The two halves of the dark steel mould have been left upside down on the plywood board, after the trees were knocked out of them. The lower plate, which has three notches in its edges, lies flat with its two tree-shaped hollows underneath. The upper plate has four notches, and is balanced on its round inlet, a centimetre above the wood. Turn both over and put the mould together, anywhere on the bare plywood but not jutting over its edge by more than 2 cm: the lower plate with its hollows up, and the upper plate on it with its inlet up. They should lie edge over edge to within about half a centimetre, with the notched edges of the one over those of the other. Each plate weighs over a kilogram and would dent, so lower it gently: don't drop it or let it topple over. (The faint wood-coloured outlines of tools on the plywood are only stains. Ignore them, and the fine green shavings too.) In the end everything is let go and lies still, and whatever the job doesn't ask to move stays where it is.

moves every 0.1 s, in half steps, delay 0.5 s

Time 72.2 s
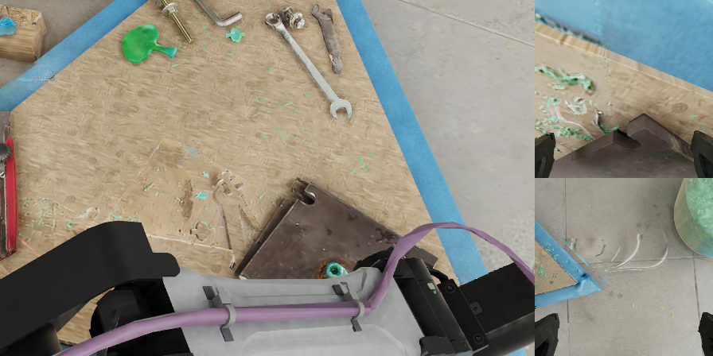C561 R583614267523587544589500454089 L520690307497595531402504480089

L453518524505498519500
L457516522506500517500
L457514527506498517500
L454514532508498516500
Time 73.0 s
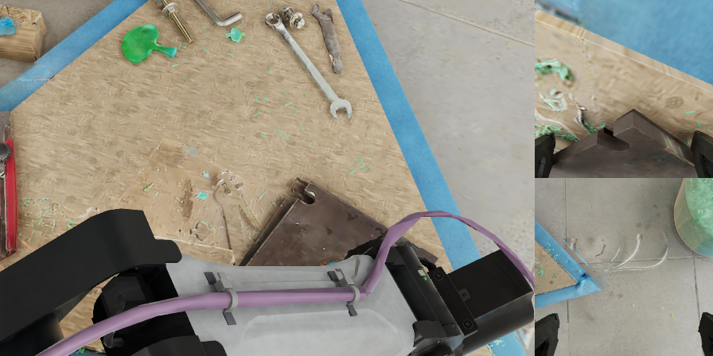C561 R583614267523587544589500454089 L517691310495595531402501478090

L452514533511496517500
L451514535511496517500
L451514535511496517500
L451514535511496517500
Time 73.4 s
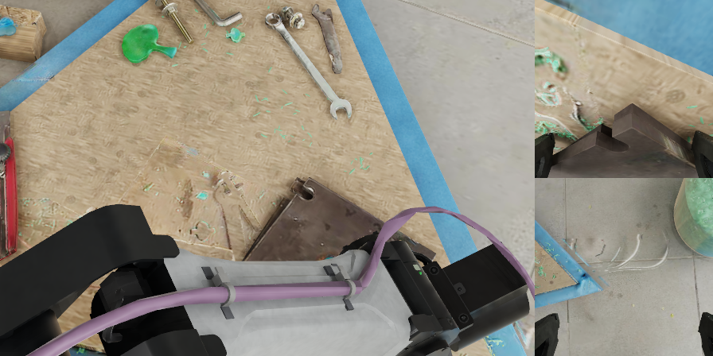C561 R583614267523587544589500454089 L517691311495595532402501479090

L451514533511496517500
L451514533511496517500
L451514533511494517500
L449514534509494518500
L449514534509496518500
L451514533511496517500
L464508524507496512500
L476502511505498509500
L488496502502498506500
L499492492500500500500
L500458487505500502500
L501424485511500502500
L499392479517498504500
L497376474518498504500
L488376468520498508500
L477386466518496513500
L469424475512496515500
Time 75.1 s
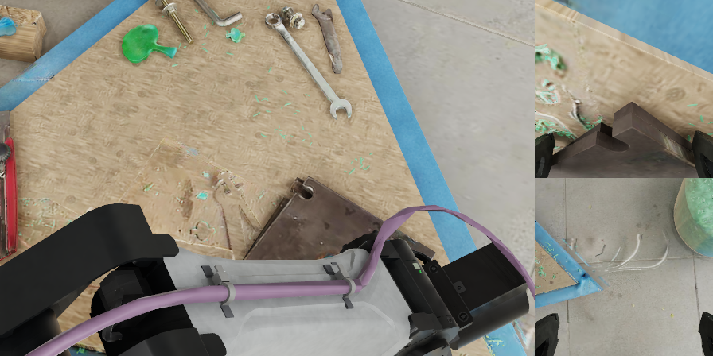C561 R583614267523587544589500454089 L517690311494594532402501479090

L467456487507496512500
L466480495504496511500
L473486495502498510500
L478486498503498507500
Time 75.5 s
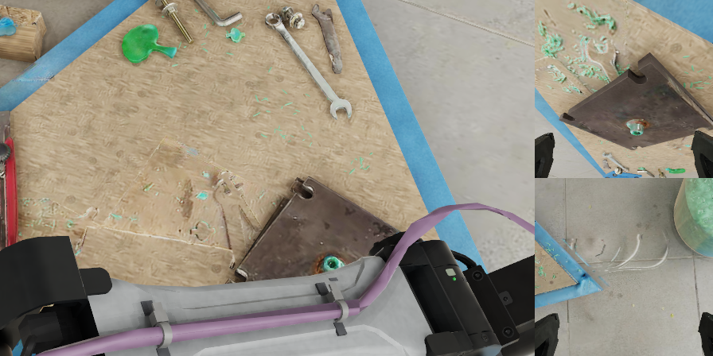C561 R583614267523587544589500454089 L521673308497591541402506480090

L480486499502498506500
L482486498
L484488497
L484486497
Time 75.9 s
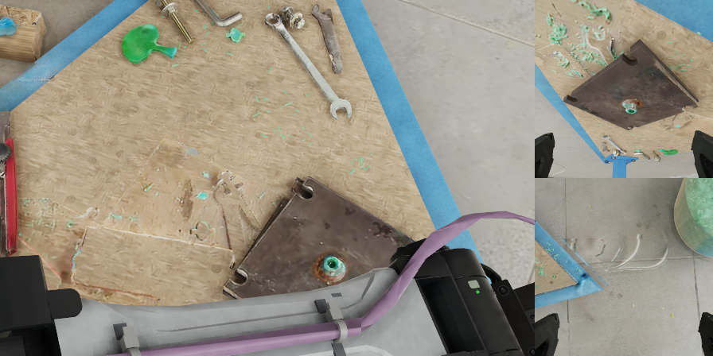C561 R583614267523587544589500454089 L520667305494589544402504479090

L485488499
L485486499
L485488499
L485488499
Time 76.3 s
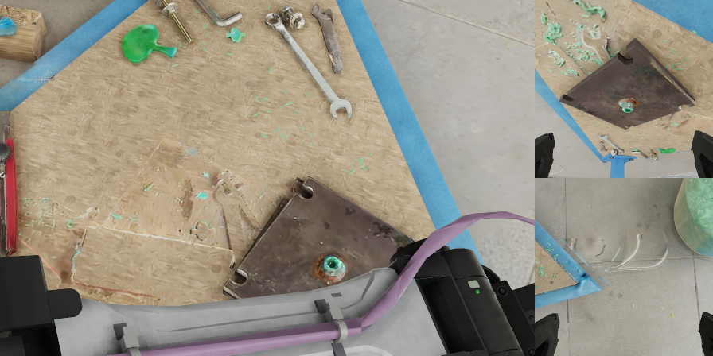C561 R583614267523587544589500454089 L519667305493589544402503479090

L484488497
L484488497
L484488497
L485488499
L485488499
L487488499
L487488499
L489488500
L491490499
L491492499
L493492498
L493492498
